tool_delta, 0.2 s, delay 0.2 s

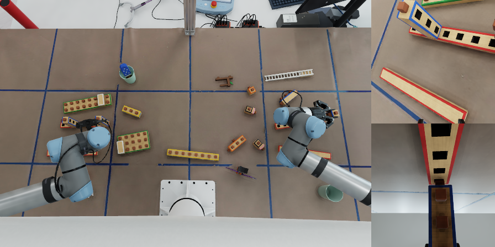R 672 991 287, 93 34 14, -15 -1 99, 32. L -477 998 131, -52 85 -1, 80 49 34, 45. Camera 1103, -2 97 24, 100 2 0

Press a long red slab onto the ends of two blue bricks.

R503499500500501500468 L507460573522523405501
